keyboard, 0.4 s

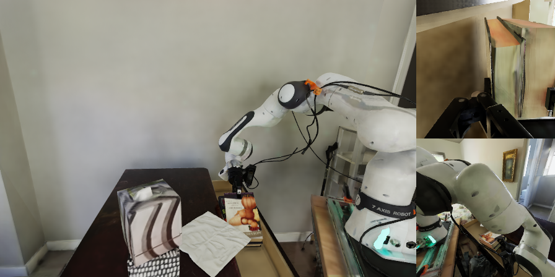R 155 517 800, 0 41 -91, 3 -91 -41, 56. Camera 513, 1 27 96, 100 -4 0

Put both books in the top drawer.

> f1 x39
